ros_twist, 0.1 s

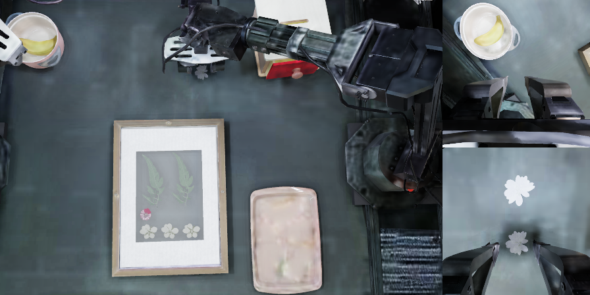R 221 -45 19, 1 1 -100, 3 -100 -1, 41. L 187 303 167, 1 -1 -100, -57 -82 0, 24. Camera -79 -55 810, 14 -4 -99, -1 -100 4

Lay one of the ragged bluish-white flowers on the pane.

right_twist: {linear: {x: 0.001, y: -0.005, z: -0.011}, angular: {x: 0.00, y: 0.00, z: 0.00}}
right_gripper: {position: 0.042}
left_twist: {linear: {x: 0.000, y: 0.000, z: 0.000}, angular: {x: 0.00, y: 0.00, z: 0.00}}
left_gripper: {position: 0.024}
